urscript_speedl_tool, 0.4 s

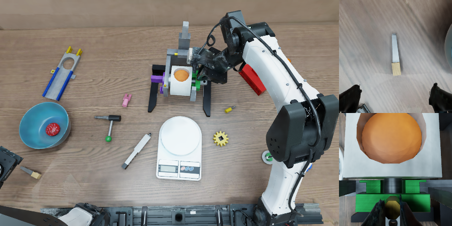R 94 641 368, -51 86 4, 8 1 100, 13. L -481 659 69, -23 97 12, 47 0 88, 63. Camera 792, -1 94 35, 100 1 0

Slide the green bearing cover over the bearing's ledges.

speedl(in_tool([0.015, 0.001, 0.009, 0.04, -0.01, -0.01]), a=5) # right
rq_move(255) # right
speedl(in_tool([0.000, 0.000, 0.000, 0.00, 0.00, 0.00]), a=5) # left
rq_move(77) # left
